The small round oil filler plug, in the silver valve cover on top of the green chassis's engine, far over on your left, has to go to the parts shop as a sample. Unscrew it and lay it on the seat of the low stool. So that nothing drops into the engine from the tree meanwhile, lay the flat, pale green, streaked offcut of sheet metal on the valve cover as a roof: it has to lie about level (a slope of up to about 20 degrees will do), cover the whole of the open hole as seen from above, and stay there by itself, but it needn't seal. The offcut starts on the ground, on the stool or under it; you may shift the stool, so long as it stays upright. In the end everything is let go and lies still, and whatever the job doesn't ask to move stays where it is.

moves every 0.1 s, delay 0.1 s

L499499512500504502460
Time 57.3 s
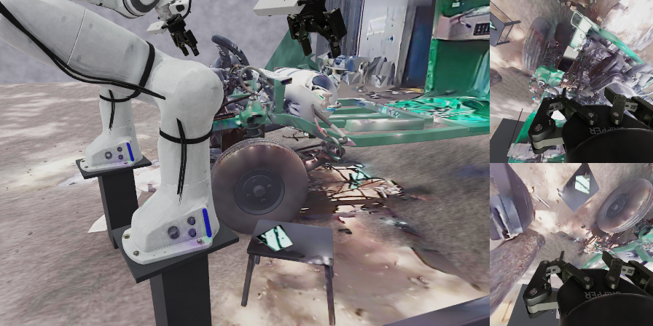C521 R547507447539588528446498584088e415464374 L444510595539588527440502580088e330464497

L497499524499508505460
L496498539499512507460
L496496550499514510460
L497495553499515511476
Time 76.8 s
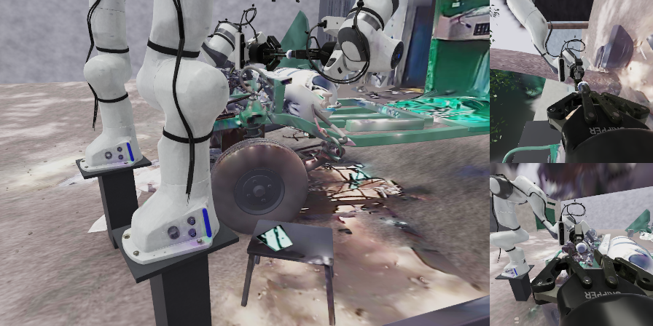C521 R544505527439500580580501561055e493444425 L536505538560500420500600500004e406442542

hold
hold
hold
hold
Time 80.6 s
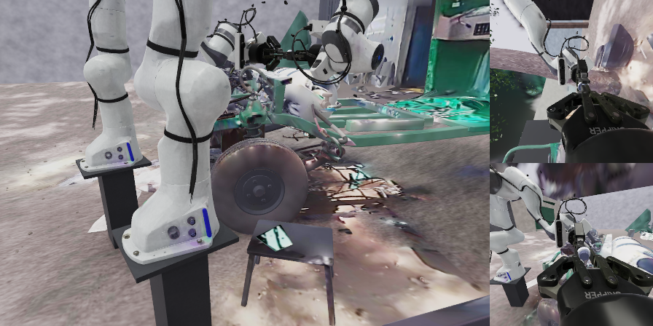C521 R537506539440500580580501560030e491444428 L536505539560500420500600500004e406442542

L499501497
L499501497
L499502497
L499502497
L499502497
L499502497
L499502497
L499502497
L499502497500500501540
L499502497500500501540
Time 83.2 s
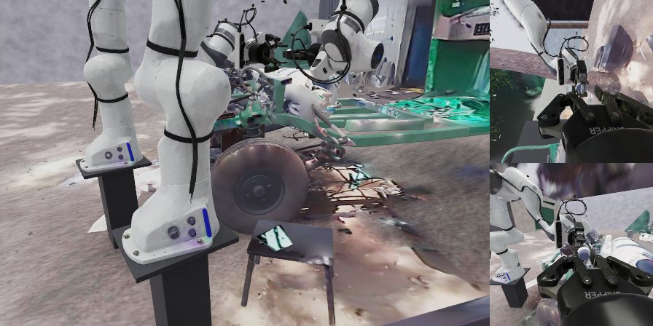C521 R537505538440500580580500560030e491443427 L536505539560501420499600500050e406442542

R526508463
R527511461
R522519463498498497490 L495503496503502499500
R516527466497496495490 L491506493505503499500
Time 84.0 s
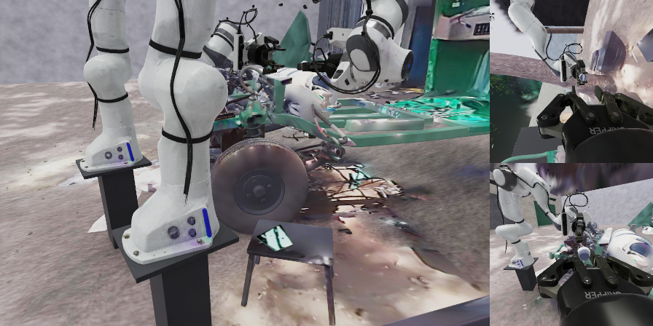C521 R546516517438505578579502562030e497445425 L533508537556506417497600505050e406442542

R506536476498494492490 L479512482514507497500
R506528481499495493490 L483507485511505497500
R507530480499495494490 L483508484512504496500
R507532478498495493490 L482511482513505496500
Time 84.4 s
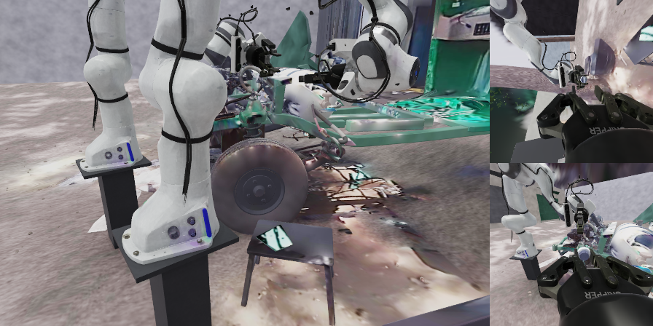C521 R547526510435512575576501565030e500447426 L529513533548516414498599517050e405442541

R507537474498494492490 L479515479515506496500
R507529480499495493490 L482511482512505496500
R507530480499495493490 L481512481512505496500
R506533479498495493490 L480515481513506496500
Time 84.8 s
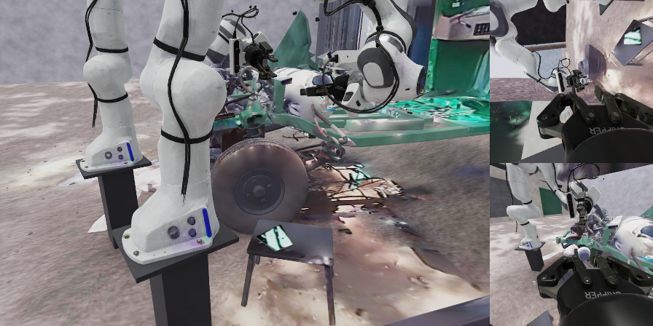C521 R548534504433517573574500568030e503449427 L526517530542525413501596528050e403441541

R506538476497494492490 L479519479514507496500
R507531481498495493490 L482513482511505496500
R509534482498496493490 L483515481511505496539
R509537481498495492490 L483517481512506496539
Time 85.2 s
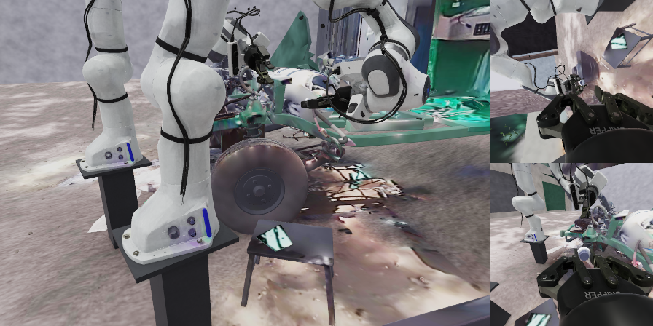C521 R547543497431521569571500571030e506451428 L522523526536535414503592539050e402441540

R509543478497495491490 L482521479514507496537
R509535483498496492490 L485515482511505496524
R509536483498496492490 L485516482511506496511
R509539481497495491490 L485519482513507496500
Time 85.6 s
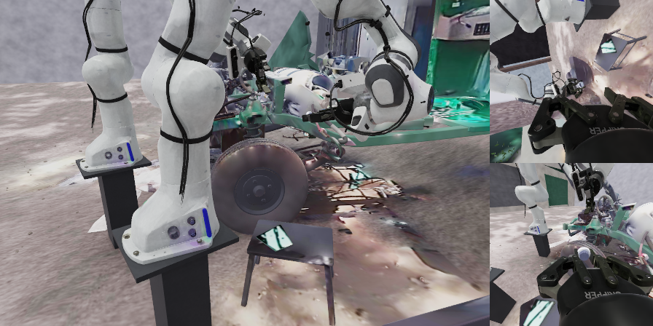C521 R548553491430526566568500573030e510454430 L520529522530545416507587549088e402440539

R509544478496494490490 L484522480514508496500
R509535483498495492490 L486516483511506496500
R509537484498495492490 L486517482511506496500
R509540482498495492490 L485520482512507496500
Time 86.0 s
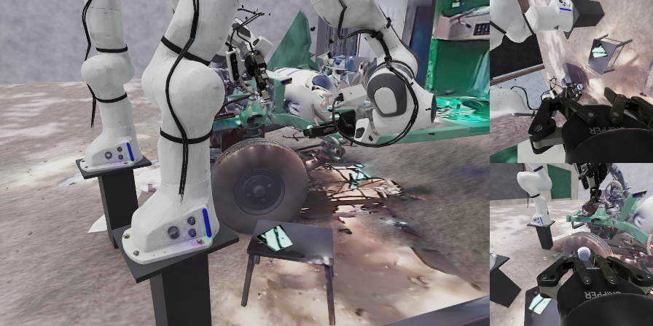C521 R548563485429533562566500575030e513456431 L518536518524555420511581558088e402440537

R509546479497494491490 L484524481514508496500
R508537484498495492490 L486518483511507496500
R508538484498495492490 L486518483511507496500
R509540482497494492490 L486520484512508496500
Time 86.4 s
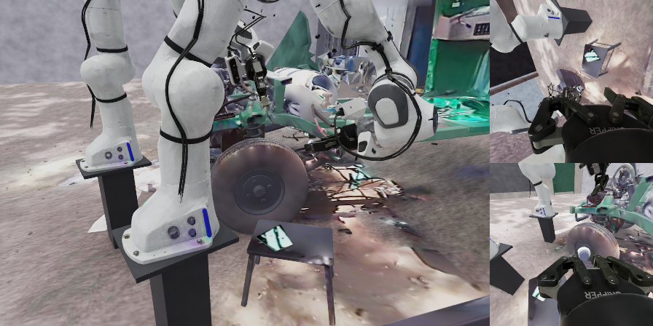C521 R549575479428539558563500578030e517460433 L516543513519564426517572567088e403440535

R509545480497494491490 L485525483514509497500
R509536484498495493490 L487519485511507497500
R508538483498495493490 L487521484511507497500
R508541481498494492490 L487524485512508497500
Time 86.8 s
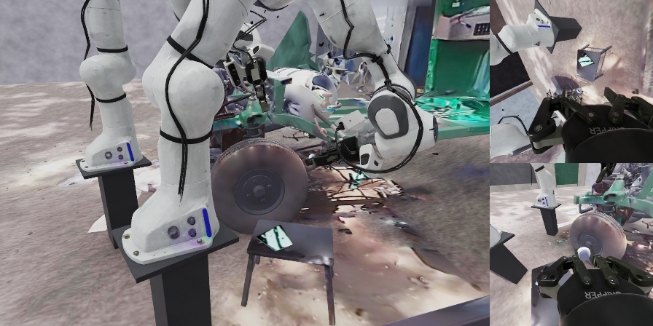C521 R549585475428544554560500580030e520464434 L515548509514572432522565573088e403440534

R509546479497493491490 L486528484514509498500
R508536484498494493490 L489523486511507498500
R508538484498494493490 L489524485511507498500
R508540482498494493490 L489526485512507499500
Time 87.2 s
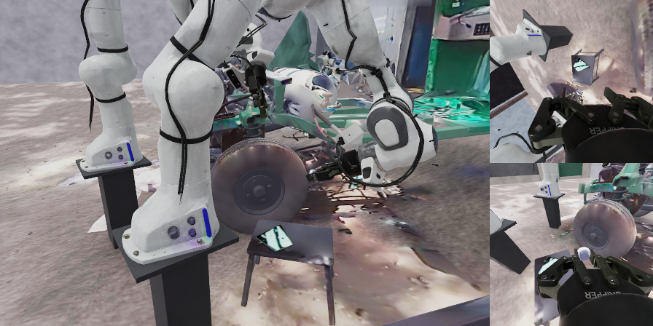C521 R550595470428549550557501582030e523468436 L513554506510579440530556578088e404441532

R509545479497493492490 L488530484514508499500
R508537483498494493490 L490524486511505499500
R508539483498494493490 L490525485511506499500
R508541482498494493490 L489527486513507499500
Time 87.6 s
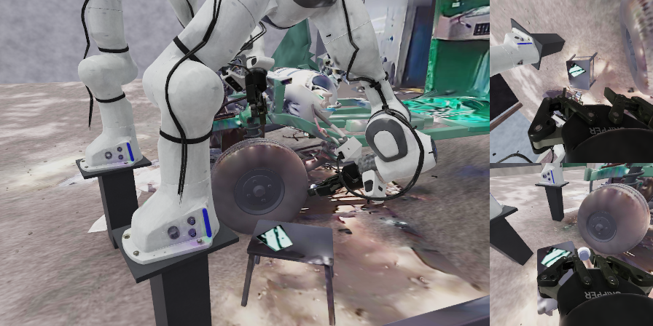C521 R550607464429555545554502584030e527474438 L511562501506586450537545581088e406441529

R508545480498493492490 L488530485515508499500
R507535485499494494490 L490523487511505499500
R507535486499494494490 L488528484513507499500
R507535486499494494490 L487534483516509499500
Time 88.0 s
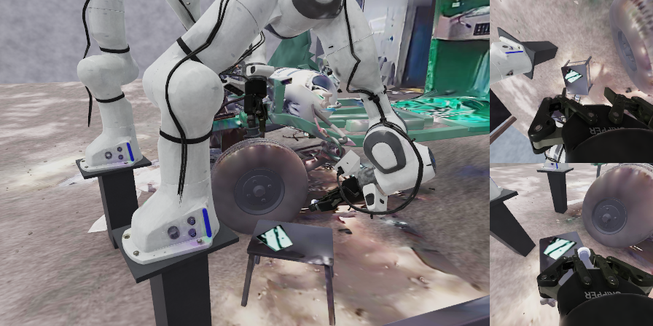C521 R551617459430559540552503586030e529478439 L510568498503591460542535583088e408442527

R507528489500495494490 L488529486513508499500
R506519494501496495490 L488533481515509499500
R506511498501496496490 L487534482516510499500
R506506500502497497490 L489529485514508498500
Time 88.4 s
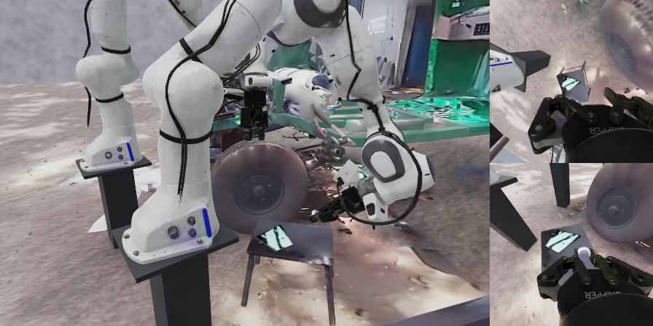C521 R551623456431562537550504587030e531482440 L507578493499597477551520583088e412444523

R506504501502497497490 L490527484512507498500
R505504501502497497490 L491524486510507498500
R504504501502498498490 L492522489510506499500
R502503500 L493519490508505499500
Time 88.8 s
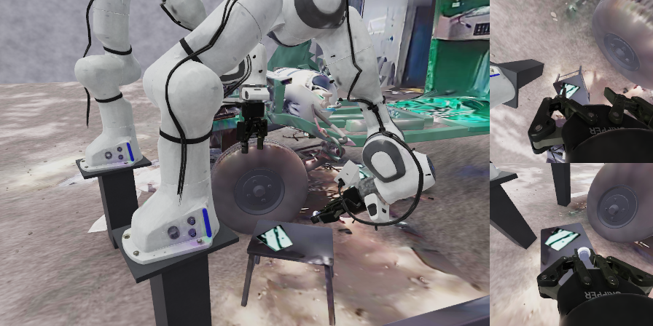C521 R552624456431563537548502588030e531482440 L505584489499599487557511581088e415446519

R501502500 L495515492507504499500
L497512493506504498500
L498511495505503498500
L498510495505503499500
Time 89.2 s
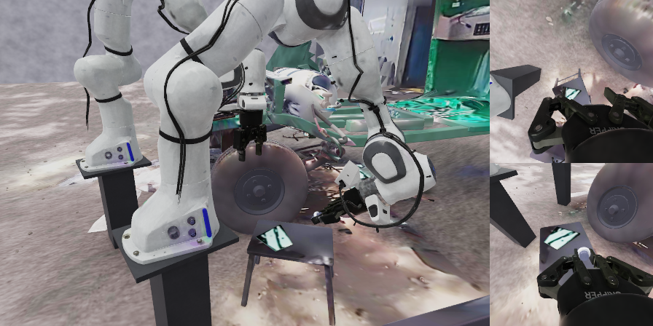C521 R553624456431563537548500588030e532482439 L503588487498600494561505579088e417448516

L498510495505503499500
L498510495505503499500
L498508496504502499500
L498506497
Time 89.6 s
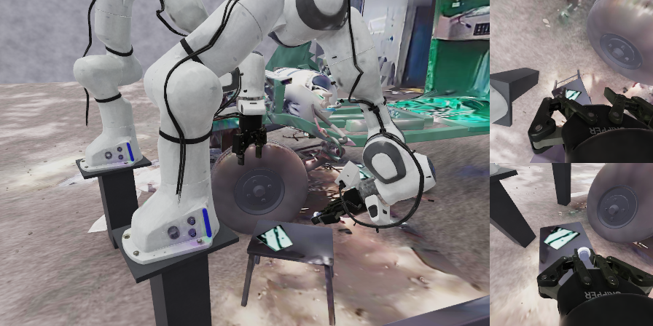C521 R553625456431563537548500588030e532483439 L503591485499600499563501577088e419449514

L499504499
L499502500
hold
hold
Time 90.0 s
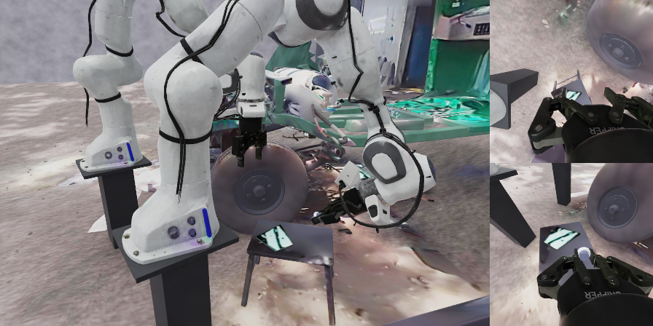C521 R553625456431563537548500588030e532483439 L503592485499600500563501577088e419450513

L498502499
L498502500
L498501501
L498501501
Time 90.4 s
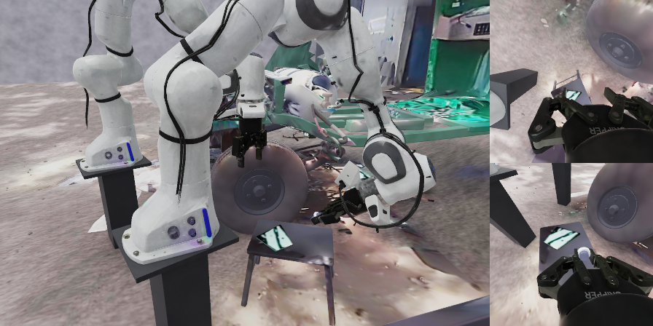C521 R553625456431563537548500588030e532483439 L503592485499600501564500577088e419450513

L498500501
L498500501
L498499501
L498499501
L499499500
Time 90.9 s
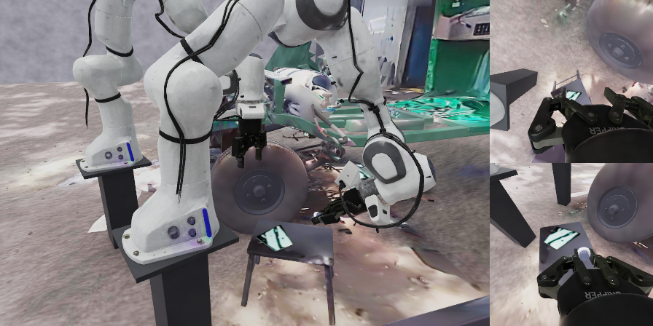C521 R553625456431563537548500588030e532483439 L503593485499600501564500577088e419450513

L499498500
L499498500
R501509497 L499498500
R502518495 L499498500
R502517495 L499498500
R503521494 L499498500
R504521495 L499498500
R505520496 L499498500
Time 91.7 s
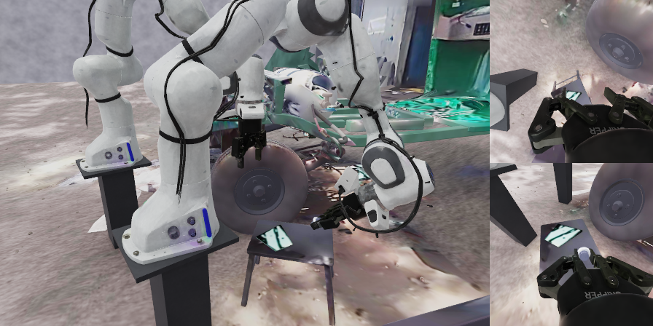C521 R552629454431563535547502588030e533486440 L503593485499600501564500577088e419450513

R505515498 L499498500
R505512500503501499490
R505511502503501499490
R504510503503501499490
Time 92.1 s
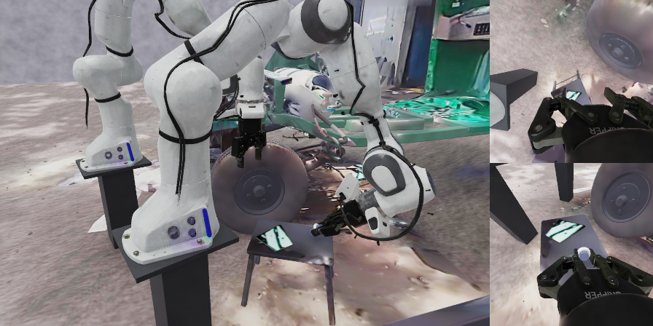C521 R553633453430563534547504588030e535490440 L503592485500600501564500577088e419450513

R504511503503501499490
R503512503503501499490
R503512503503501499490
R503509504504502499490
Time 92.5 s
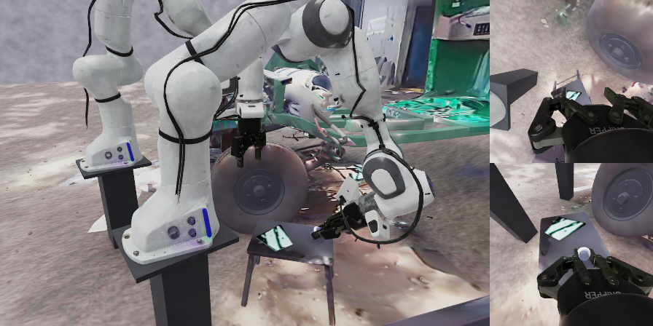C521 R553636452430563533546504589030e535492440 L502592485500600501564500577088e419449513

R503506504504502499490
R504503504504502499525
R504502504504502499525
R504501505504502499525
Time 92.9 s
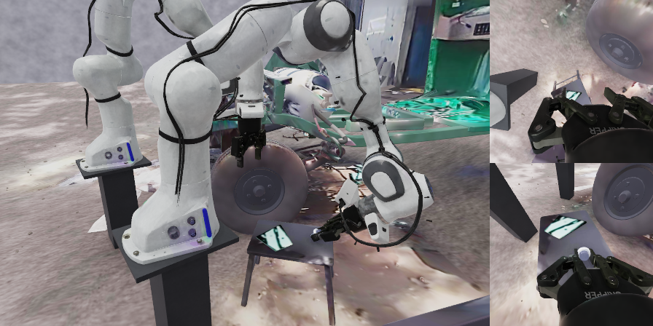C521 R553638452430563533546504589033e536493440 L502592485500600501564500577088e419449513

R503501505504502499519
R503501504503502499506
R502501503502502499500
R502501503
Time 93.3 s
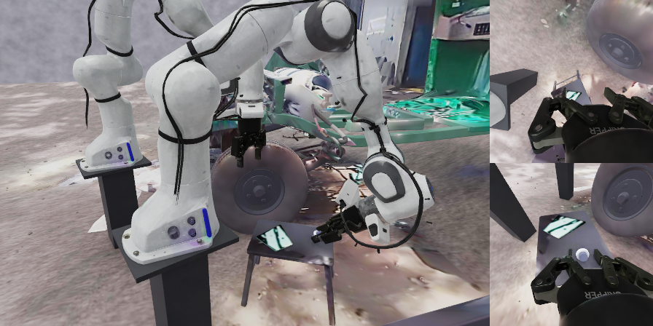C521 R553638453431563535546502589055e537493439 L502592485500600501564500577088e419449513

R501501503
R500501502
hold
hold
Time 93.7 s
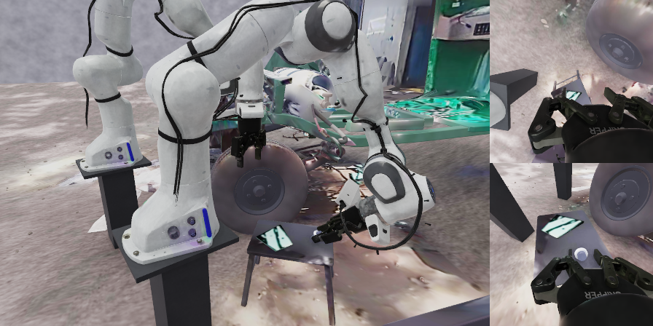C521 R554638453432563537548500588055e537493439 L502592485500600501564500577088e419449513

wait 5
R502490499
R504481498
R508467495 L505506492500503500500
R511453493 L509513484500505500500
R509452493 L511514483500505500500
R507448490 L518522477500507500500
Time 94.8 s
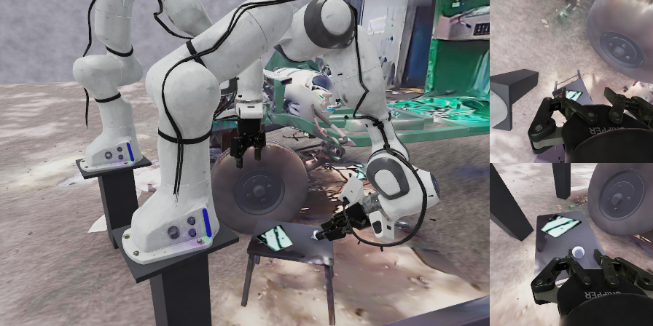C521 R558632453434564539549498587055e536490438 L502593482499600501565500576088e420450512

R505447487498499503500 L525529472500510500500
R502452485497498504500 L526530471500510500500
R504451484497499504533 L529534468500511499500
R506451482496499504533 L530536466500512499500
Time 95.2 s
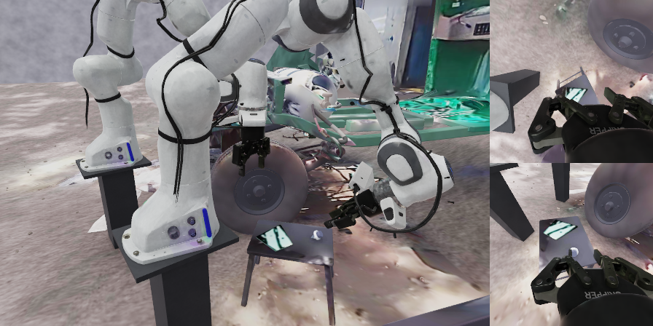C521 R563622452434564539548496588055e534484436 L506598475499600501570500571088e425455508

R506454483496499504533 L529533469500512499500
R509453482496499504521 L529534467499512499500
R511451481496500504508 L530536466499512499500
R511455482496500504500 L527533469500512500500
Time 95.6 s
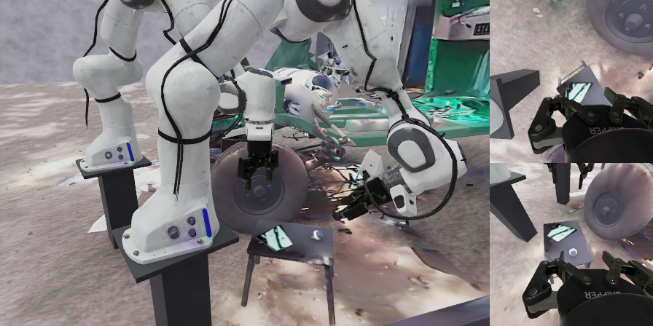C521 R566613450434564539548496588088e532479434 L510605467499600501576500565088e431462504

R511457482496500504500 L528536468500512500500
R510459482496499504500 L527538467500513500500
R508464483496499504500 L524536470500512500500
R503472485496499504500 L523537471500512500500
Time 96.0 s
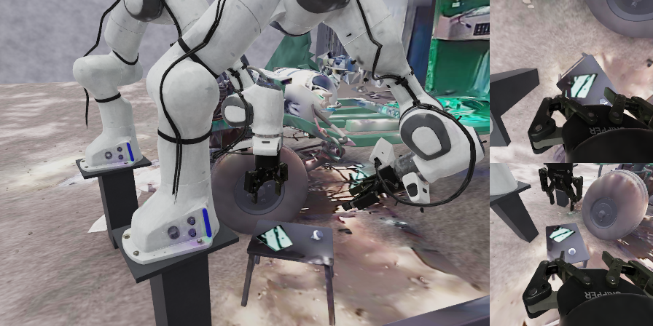C521 R571603447434564540548495588088e531476431 L517613457500600500583500556088e438471500

R499479487495499504500 L521536473500511500500
R496485488495499504500 L520533476501510501500
R495486489495499504500 L517530479501509501500
R495486489495499504500 L514523484501507500500
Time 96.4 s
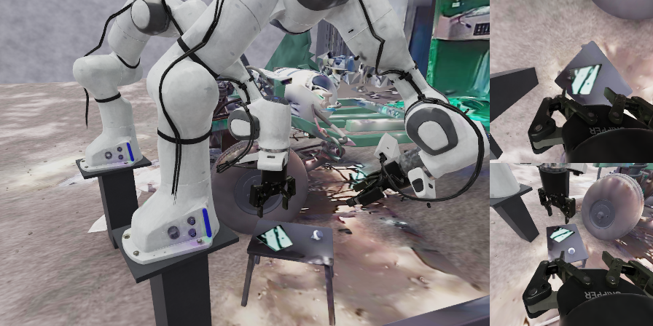C521 R573601447434564540548495588088e531475430 L520620451500600500586500550088e442479497

R495486489495499504500 L512520486500507500500
R497488491496499503500 L509518488500507500500
R498490494 L508517488501507500500
R499495497 L507517489501506501500
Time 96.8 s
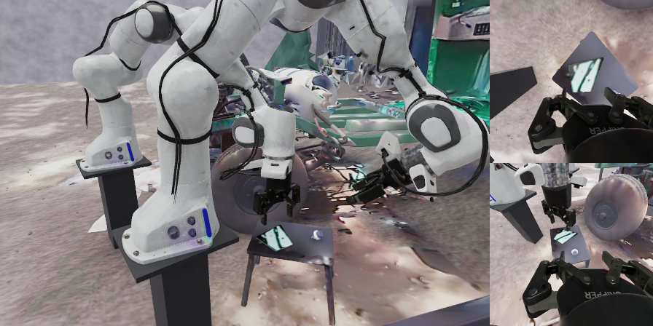C521 R571599444432563537547500588088e530474430 L523624448500600500588500547088e444484495

L507517489501506501500
R499502500 L507517489501506500500
R498503501 L507517489501506500500
R498503501 L505516490501505500500
